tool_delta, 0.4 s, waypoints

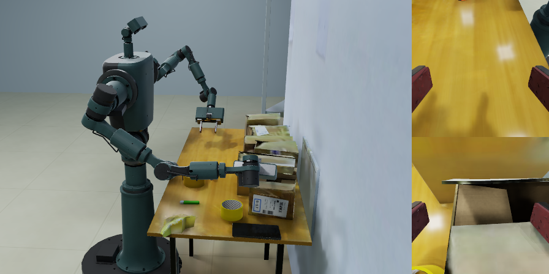R 202 704 1483, 21 59 78, 97 0 -25, 78. L 12 745 2145, -10 57 -82, -99 0 12, 72. Camera 850, 0 34 94, 100 0 0

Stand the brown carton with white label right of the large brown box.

R537501488500500500501 L500500500500500500499
